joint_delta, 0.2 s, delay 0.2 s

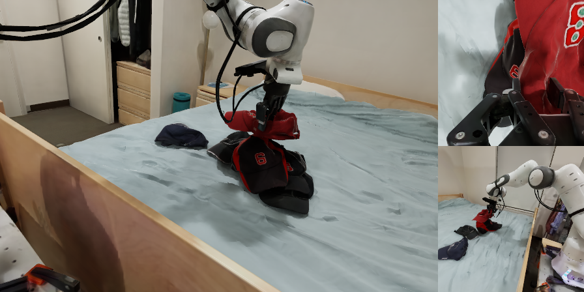R joints -11 42 -7 -78 17 126 67, 743 -182 223, 16 12 -98, 99 -4 16, 42. Camera 35 -489 480, 76 50 -42, 60 -79 14

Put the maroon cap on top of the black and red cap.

R496521502516501505498461
